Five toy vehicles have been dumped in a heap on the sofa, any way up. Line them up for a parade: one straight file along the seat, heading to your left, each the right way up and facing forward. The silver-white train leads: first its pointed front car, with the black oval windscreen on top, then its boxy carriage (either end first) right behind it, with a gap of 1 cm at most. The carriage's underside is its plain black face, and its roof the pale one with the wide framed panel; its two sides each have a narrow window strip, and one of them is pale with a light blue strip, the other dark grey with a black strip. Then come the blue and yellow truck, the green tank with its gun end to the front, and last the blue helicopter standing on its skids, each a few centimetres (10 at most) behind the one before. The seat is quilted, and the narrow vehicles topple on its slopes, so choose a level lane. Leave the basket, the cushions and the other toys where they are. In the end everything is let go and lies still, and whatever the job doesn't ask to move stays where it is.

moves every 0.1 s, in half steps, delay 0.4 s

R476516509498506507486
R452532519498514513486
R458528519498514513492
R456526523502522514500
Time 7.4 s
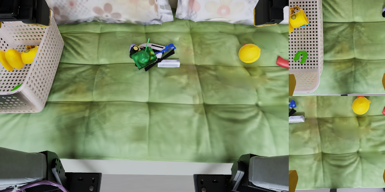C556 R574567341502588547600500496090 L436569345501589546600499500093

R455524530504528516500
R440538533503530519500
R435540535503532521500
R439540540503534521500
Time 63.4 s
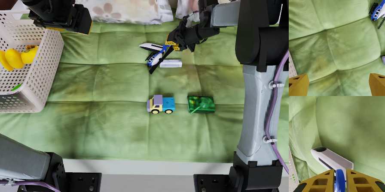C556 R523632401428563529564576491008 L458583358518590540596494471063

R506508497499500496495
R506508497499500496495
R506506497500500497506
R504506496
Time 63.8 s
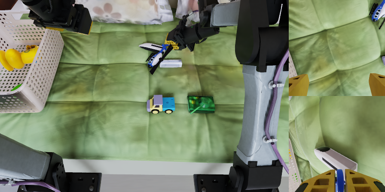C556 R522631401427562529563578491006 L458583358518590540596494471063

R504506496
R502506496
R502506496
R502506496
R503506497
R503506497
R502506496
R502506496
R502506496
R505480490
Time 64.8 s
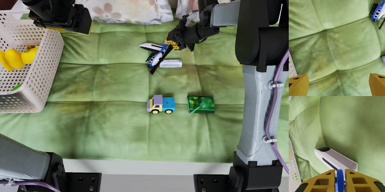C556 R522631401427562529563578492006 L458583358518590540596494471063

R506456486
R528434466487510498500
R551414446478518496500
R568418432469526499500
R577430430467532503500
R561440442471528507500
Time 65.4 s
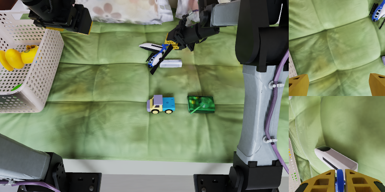C556 R524630400429564528565576490006 L458583358518590540596494471063

R552444444471530510500
R548442446473532511500
R542440448475530514500
R548436448475532514500
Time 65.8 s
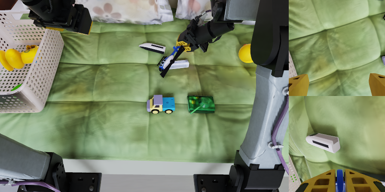C556 R536627391437573526568568473006 L458583358518590540596494471063

R550438449474534513500
R543442452477532513500
R545446448474534513500
R546448444473536511500
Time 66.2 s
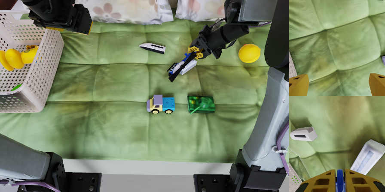C556 R545627383441577524565562456006 L458583358518590540596494471063

R541448449475534512500
R545450445475536512500
R546452444474536513500
R539454448475534512500
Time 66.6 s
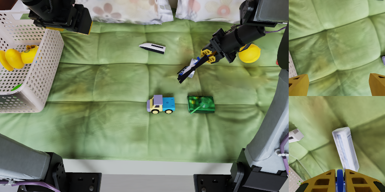C556 R557627375446582520558553439006 L458583358518590540596494471063

R542458445474536510500
R542460442473538511500
R536458445475536512500
R541460444474538510500
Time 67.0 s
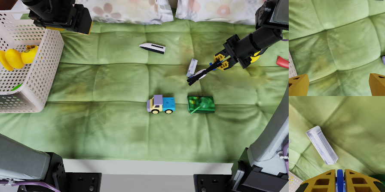C556 R567628367450585516550544425006 L458583358518590540596494471063

R544464441473538509500
R536464448476536509500
R541466444473538509500
R541470441470540509500
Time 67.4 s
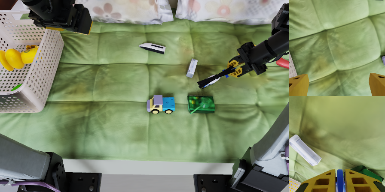C556 R575629360452587512541534416006 L458583358518590540596494471063

R535472446473538509500
R539476445473540509500
R542482445470540509500
R538484449470540509500
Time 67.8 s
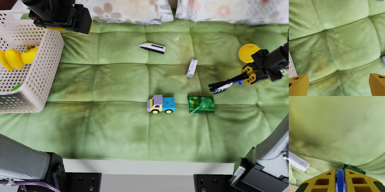C556 R586629351456589507529521407006 L458583358518590540596494471063

R532494455471538510500
R526498466474534510500
R520498474478532509500
R515494481481530509500
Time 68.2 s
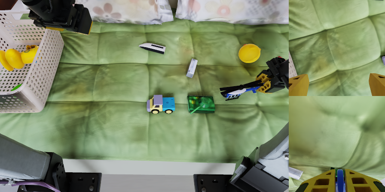C556 R595630343458591502518511402006 L458583358518590540596494471063

R506492489487526509500
R499494496490522509500
R494494500492520510500
R493496504495520510500
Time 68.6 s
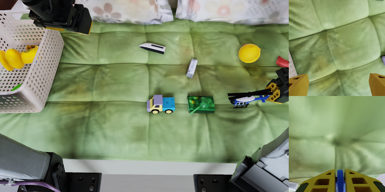C556 R600634337458591497510501401006 L458583358518590540596494471063

R493498504495522510500
R494502505497522508500
R493504504497522508500
R493500504497520508500
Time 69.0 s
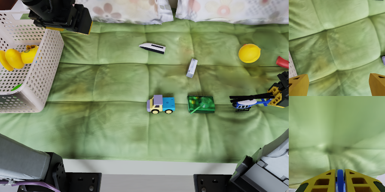C556 R601636336458590495509498400006 L458583358518590540596494471063

R491494505497520508500
R490490507498520510500
R490488507498520510500
R488488505498520510500
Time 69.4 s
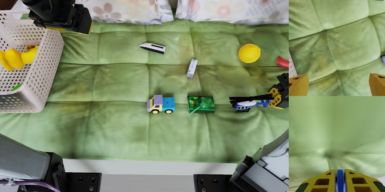C556 R602638336458590495508498400006 L458583358518590540596494471063

R488488505498520510500
R488488505497516508500
R488488505498514510500
R488490505500510508500
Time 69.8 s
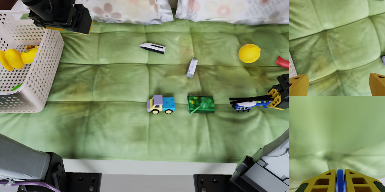C556 R602638336458591495506497400006 L458583358518590540596494471063

R491490502500506506500
R494492503
R499494501
R501496501
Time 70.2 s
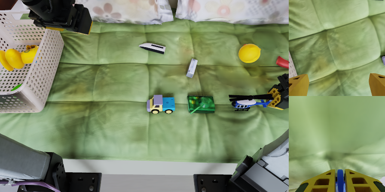C556 R602638336456590497500496400006 L458583358518590540596494471063

R501496501
R503498503
hold
hold
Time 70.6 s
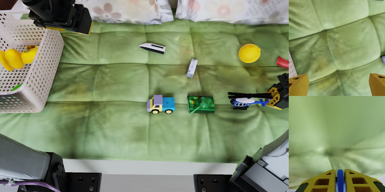C556 R601637336454589497498496400006 L458583358518590540596494471063

hold
hold
hold
R500504500 L527512503499502501495
R500506500 L554524505500502503495
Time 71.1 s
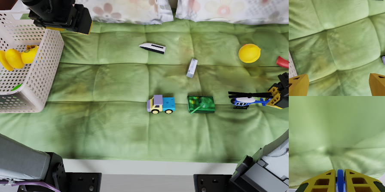C556 R601637336454589497498496400006 L458583358518590540596494471063

R501508499 L552524507500500503491
R501510499 L555528510501498504491
R500512500 L553528517503492506491
R500514500 L563536518503492506492
R500514500 L549530518503494506494
R501514499 L547532519501492507500
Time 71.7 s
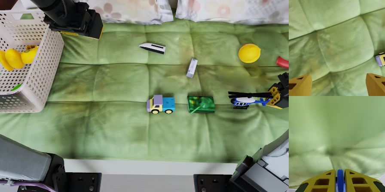C556 R601637336454589497498496400006 L468587358521590539594492467051

R501514499 L550532522502490509500
R501514499 L567538520502492509500
R500514500 L549532518504492507500
R499512499500498500540 L544532519504492507500
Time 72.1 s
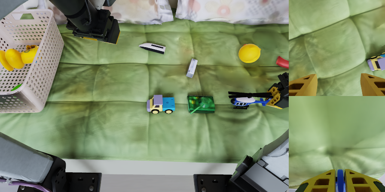C556 R601637336454589497498496400006 L479591358521590538594493466044

R499508499500498500540 L549532521504490507500
R501504499500498500532 L566538521504492507500
R503502500500500500510 L552530518504494507500
R506486500500500500505 L550524522507492507500
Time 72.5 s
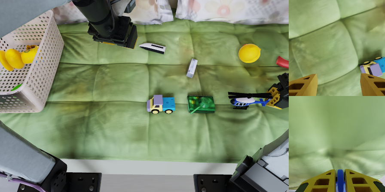C556 R601638336454589497498496400022 L488595359520590538594493466044

R508468500 L553520525508492506500
R514452501 L571524527508494506500
R514452501 L558514525508494506500
R517432498 L557512527510492505500
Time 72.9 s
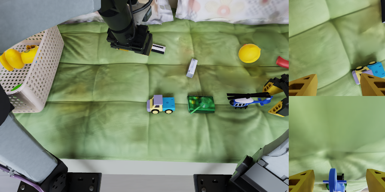C556 R601639336454589497499496400054 L498602359519591536594494465044

R517414492497498500500 L560510530510492505500
R520394492 L575518529510494505500
R513412488 L558516525510494505500
R504422483499492496500 L556518522508494506500
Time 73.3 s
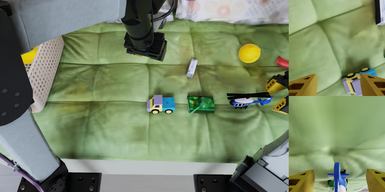C556 R603634338455589498499497400054 L509608359517592535593496464044

R497428481502484493500 L558516525508492506500
R499420487506478486500 L575520529510494505500
R503426492508482485500 L556520520508496506500
R502428493512480481500 L553524517507494507500
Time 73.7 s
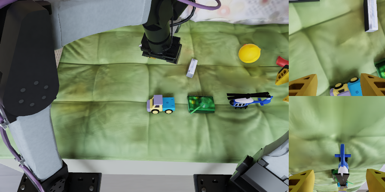C556 R606625339454589498501498400054 L519612361517592535593497464044

R496432493514476479500 L557522521508494506500
R494434497515472478500 L572526526508494506500
R496442496512476481500 L552526515505496509500
R496440496514472477500 L542536516504494510500
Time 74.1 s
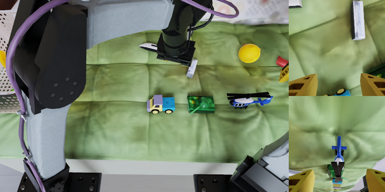C556 R607620338457590498507501400054 L529616361516592535593498463044

R497438497518466473500 L534542520505494512500
R494428500523460468500 L523532519505494512500
R496426501526456466500 L507524510504494510500
R498430504527456464500 L496510504504496510500
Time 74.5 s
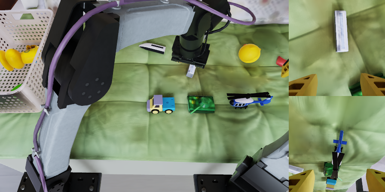C556 R606616339463593499519507402054 L540620364518591537593497462044

R503436506526454463500 L493500507505494509500
R504438507527454462500 L493500507505496509500
R504436510530454462500 L493500507505496509500
R505434512532454460500 L493502504502496509500
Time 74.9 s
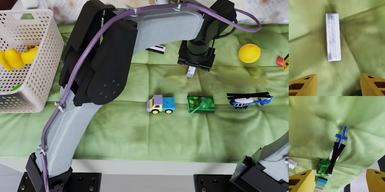C556 R604607339475597504541514410054 L544624365517591537593498463044

R506432513532454460500 L493506501501498507500
R508432515532454460500 L493510498498498507500
R506434516532454460500 L493510495
R506434516533454459500 L496506496
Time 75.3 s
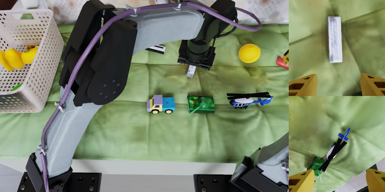C556 R603601340486598511561517423054 L544623367515591540593500464044

R506432516532456460500
R509442516528468466500
R511444517527472470500
R509450516525474471500
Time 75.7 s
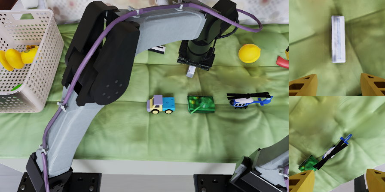C556 R602595341495598520578516440054 L543624366512591539594503465044

R506448516524476473500
R506446516524476473500
R506446516524478473500
R506446516527478473500
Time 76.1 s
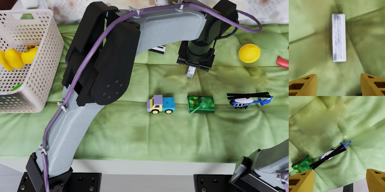C556 R602592341499597526586514452054 L543625366512591539594503465044

R505446514525480474500
R505452514524486478500
R505456514521492481500
R505462514519496485500
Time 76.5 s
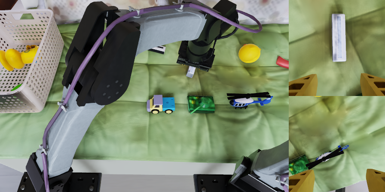C556 R602589342502595530592510461054 L543625366512591539594503465044

R505464514518496487500
R504462513518498487500
R504462513518498487500
R504466510515498489500
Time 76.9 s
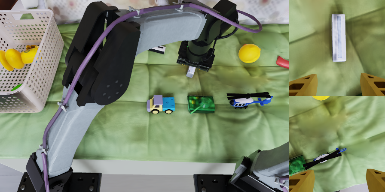C556 R602588342504594533594508466054 L543625366512591539594503465044

R504478507510500493500
R505490506
R504496504
R503498503
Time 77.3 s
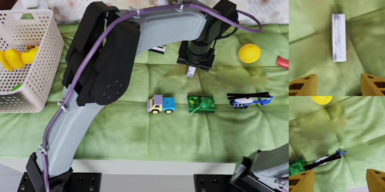C556 R602584343508592538594506468054 L543625366512591539594503465044

hold
hold
L505524509
L509544516501500499500
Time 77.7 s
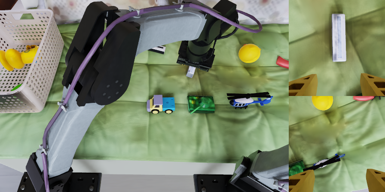C556 R602583343509591540595505468054 L543625366512591539594503465044

L509550519
L509564522
L503568521
L502566523
L501560518
L501552516
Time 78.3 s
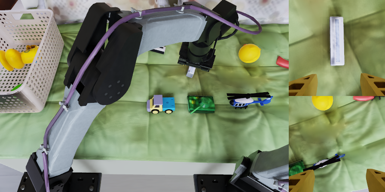C556 R602583343509591540595505468054 L544627367513591540594502465044

L498546515
L498544515
L496544517
L495546518
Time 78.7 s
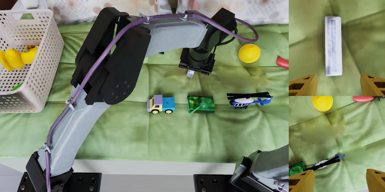C556 R602583343509591540595505468054 L546633369513591540594502465044

L495542518
L494536517
L494528514
L495524513
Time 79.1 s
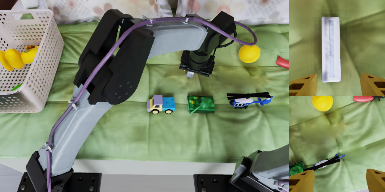C556 R602583343509591540595505468054 L546635369513591540594502465044

L495522513
L495522513500502500495
L494522508500500500495
L494520505499500501491
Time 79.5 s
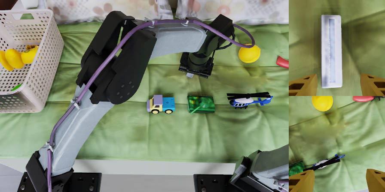C556 R602583344509591540595505468054 L546637370512591540594502465044

L496514498499500501491
L499508496499502501491
L499504496500500500491
L500500497500500500491
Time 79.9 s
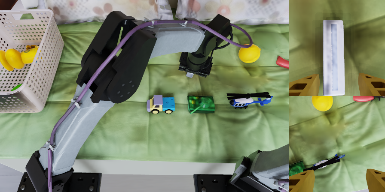C556 R602583344509591540595505468054 L546639372513591540594502465034

L501498499500500500491
L500498497500500500491
L499496499500500500495
L499498499499500501495
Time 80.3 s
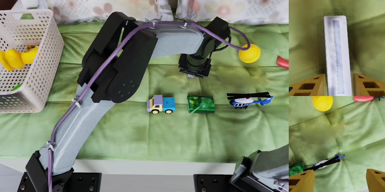C556 R602583344509591540595505468054 L546640372513591540594502465025

L500498497499500501495
L500498497500500500506
hold
hold
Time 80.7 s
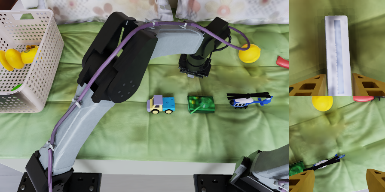C556 R602583344509591540595505468054 L546640372513591540594502465025

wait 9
R477498516504494507500 L494474497
R452494533506488516500 L492450494
R430492548509482522500 L482426498504500496500
R417490554511480527500 L476398503509500489500
R420490549511482527500 L474380510514500482500
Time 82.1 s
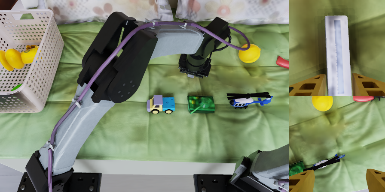C556 R601583344508591541595506469054 L546640372513591540594502465025

R419490547513484529500 L476372527520502474500
R417488551513482529500 L476380539524502467500
R418486553513482529500 L481394544527504464500
R421484559516482529500 L487396548530506462500
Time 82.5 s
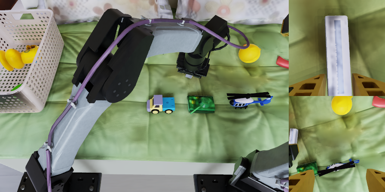C556 R592582352495589545596516478054 L542635370513591539594502465025

R422482560517482531500 L495390551534506458500
R422480560518482529500 L499384550536508456500
R421478564520482528500 L500374554537508455500
R419476566520482528500 L499370555539508454500
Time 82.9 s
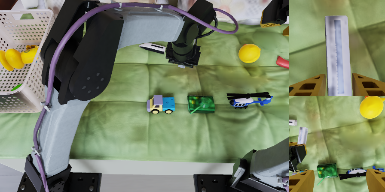C556 R579581358479586547595530488054 L533625373521587545594495467025

R422476563520482528500 L498372554539508454500
R422474566521482529500 L495372551539508454500
R422474566521482529500 L495368551540508455500
R423472564521482529500 L496368547540508455500
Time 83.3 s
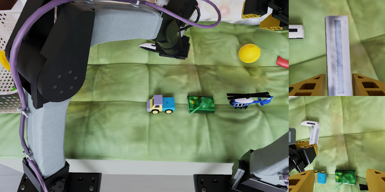C556 R566580367461578548589545499054 L528616378535578553592482465025

R421472564521480529500 L494364546542508457500
R418470564523480531500 L491360543543508455500
R419470563524480529500 L491360543543508458500
R421470562523480528500 L494368538540508461500
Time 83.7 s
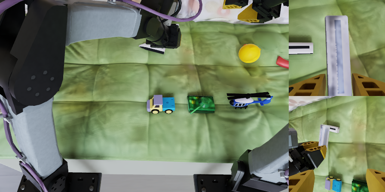C556 R556579374449571549583555508054 L523609382544568558589473464025

R428470558521482526500 L500376530537508466500
R435470554522484524500 L505388523534508469500
R446474544519486521500 L505396517530506473500
R459474535518488516500 L505402514528506477500
